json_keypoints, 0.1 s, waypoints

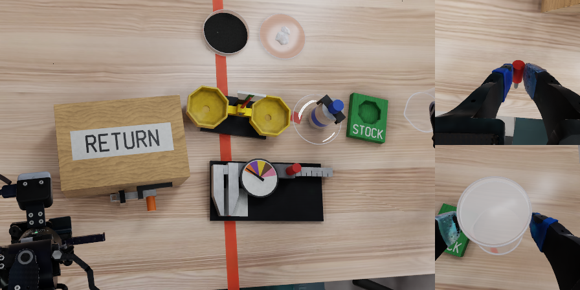R 378 -363 128, 79 9 -61, 10 -99 -1, 64. L 186 297 53, 24 2 -97, 10 -99 1, 11. Camera 152 207 873, 20 -20 -96, -4 -98 20
{"right": {"points": [283.6, -373.2, 200.7, 373.9, -320.9, 128.0, 382.6, -404.9, 127.4]}, "left": {"points": [157.4, 295.3, 169.5, 188.0, 281.7, 53.2, 184.9, 312.6, 53.0]}}

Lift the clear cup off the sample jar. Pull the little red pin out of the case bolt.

{"right": {"points": [282.0, -384.0, 168.7, 372.4, -336.3, 94.9, 380.1, -413.2, 95.1]}, "left": {"points": [172.1, 311.7, 162.4, 191.1, 303.5, 43.8, 189.1, 323.4, 43.8]}}
